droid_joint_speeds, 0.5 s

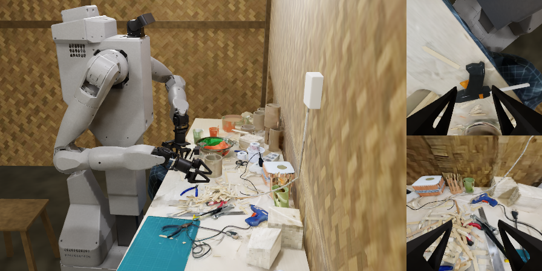R joints 30 -4 -3 125 -3 -27 -1, 449 -260 150, 93 -3 -37, -2 -100 4, 89. L joints 38 55 -86 -128 -36 32 74, 261 111 67, -5 -6 -100, -74 68 0, 67. Camera 582 -1752 883, -10 93 -34, 99 10 0

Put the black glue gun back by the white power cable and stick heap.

[0.00, 0.00, 0.00, 0.00, 0.00, 0.00, 0.00, 0.01, -0.06, -0.04, -0.03, 0.09, -0.03, 0.01, -0.08, 0.24]
